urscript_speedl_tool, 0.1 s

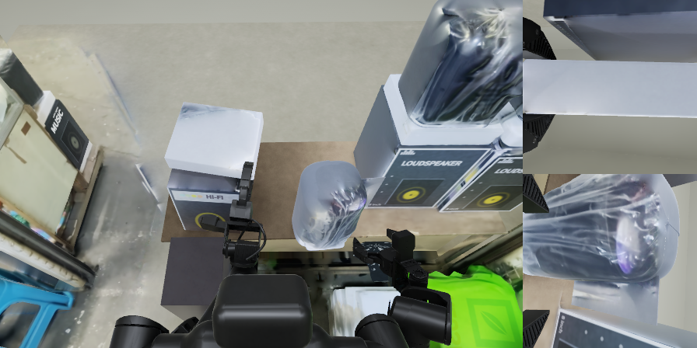R 335 976 383, -22 59 78, 96 2 26, 108. L -44 817 529, 13 -2 99, 0 -100 -2, 59. Camera 1258, -1 85 53, 100 1 0

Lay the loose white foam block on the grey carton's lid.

speedl(in_tool([0.000, 0.000, 0.000, 0.00, 0.00, 0.00]), a=5) # right
rq_move(0) # right
speedl(in_tool([-0.003, 0.003, 0.008, -0.01, 0.03, 0.00]), a=5) # left
rq_move(160) # left
